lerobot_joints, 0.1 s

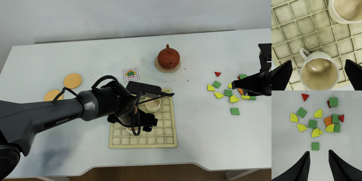R joints 7 85 -50 -1 40 -3, 316 -320 122, 28 -2 -96, -5 -100 0, 31. L joints -36 111 -66 5 40 -36, 272 40 40, 16 -7 -98, -31 -95 2, 85. Camera 20 -2 630, 54 4 -84, -3 -100 -7
{"right_j1.pos": 7.0, "right_j2.pos": 84.8, "right_j3.pos": -50.1, "right_j4.pos": -0.9, "right_j5.pos": 40.4, "right_j6.pos": -2.7, "right_grip.pos": 31, "left_j1.pos": -36.4, "left_j2.pos": 110.8, "left_j3.pos": -65.6, "left_j4.pos": 5.1, "left_j5.pos": 39.5, "left_j6.pos": -36.0, "left_grip.pos": 85}

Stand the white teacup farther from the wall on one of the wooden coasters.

{"right_j1.pos": 7.0, "right_j2.pos": 84.8, "right_j3.pos": -50.1, "right_j4.pos": -0.9, "right_j5.pos": 40.4, "right_j6.pos": -2.7, "right_grip.pos": 31, "left_j1.pos": -36.5, "left_j2.pos": 110.8, "left_j3.pos": -65.3, "left_j4.pos": 4.8, "left_j5.pos": 39.6, "left_j6.pos": -36.0, "left_grip.pos": 84}
